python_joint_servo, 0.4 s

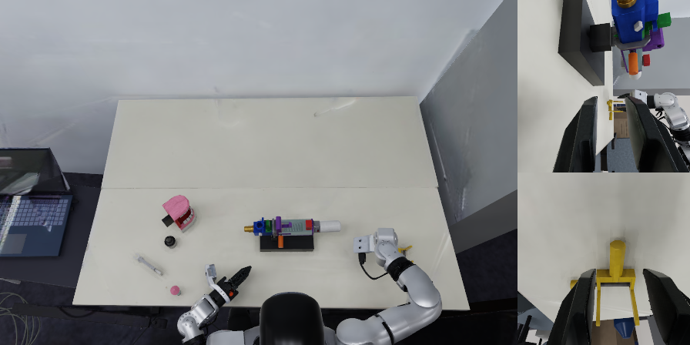R joints -60 -79 73 -2 -4 36 69, 260 -321 54, 1 -27 -96, 99 -12 4, 38. L joints 15 14 28 -19 -98 71 -2, 211 98 75, 68 -72 -12, -1 -17 99, 21. Camera -9 57 1138, 45 0 -89, -2 -100 -1
right.servo_j([-1.055, -1.374, 1.278, -0.032, -0.066, 0.632, 1.196])
right.gripper.move(0.038)
left.servo_j([0.255, 0.252, 0.485, -0.333, -1.713, 1.244, -0.032])
left.gripper.move(0.021)

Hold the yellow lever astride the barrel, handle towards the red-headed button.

right.servo_j([-1.006, -1.313, 1.287, 0.059, -0.067, 0.596, 1.130])
right.gripper.move(0.034)
